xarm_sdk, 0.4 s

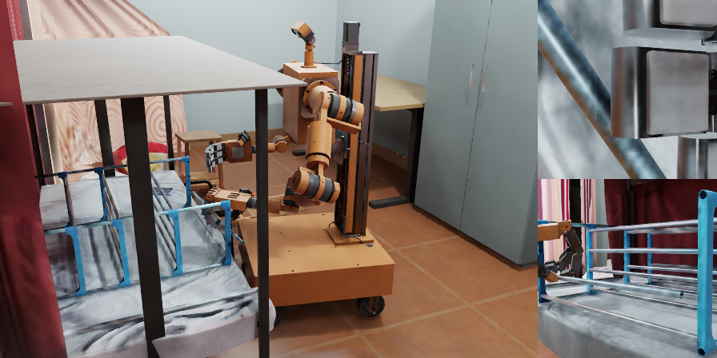R 321 -323 216, -5 99 12, -59 -12 80, 114, tips -130 -31 146, -226 -161 109, -204 -194 105, -175 -219 94. L 436 265 91, 1 -1 -100, 89 45 0, 0, tips -139 68 119, -121 92 110, -67 84 91, -45 108 82. Base. Camera 584 2129 964, -17 -92 -34, -98 18 0
right.set_servo_cartesian([320.6, -322.8, 216.2, 81.7, 36.3, 177.9])
right.set_gripper_position(850)
right.move_thumb(-130.4, -30.8, 146.5)
right.move_index(-225.6, -161.2, 109.3)
right.move_middle(-203.7, -194.2, 105.2)
right.move_ring(-174.5, -219.2, 93.9)
left.set_servo_cartesian([435.9, 264.8, 90.5, -179.9, 0.8, 116.7])
left.set_gripper_position(0)
left.move_thumb(-139.0, 68.4, 118.6)
left.move_index(-121.4, 91.7, 110.0)
left.move_middle(-66.8, 83.8, 91.3)
left.move_ring(-44.8, 107.9, 82.1)
base.move(0.0, 0.0, 0.0)

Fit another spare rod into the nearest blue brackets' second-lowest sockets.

right.set_servo_cartesian([320.6, -322.9, 216.3, 81.7, 36.3, 177.9])
right.set_gripper_position(847)
right.move_thumb(-131.2, -31.4, 146.0)
right.move_index(-224.9, -160.8, 109.7)
right.move_middle(-203.4, -194.0, 105.3)
right.move_ring(-174.0, -218.9, 94.2)
left.set_servo_cartesian([435.6, 264.5, 87.6, -179.7, 0.4, 116.3])
left.move_thumb(-139.6, 68.8, 117.9)
left.move_index(-122.0, 92.3, 110.0)
left.move_middle(-66.8, 83.9, 91.3)
left.move_ring(-44.7, 107.7, 81.7)
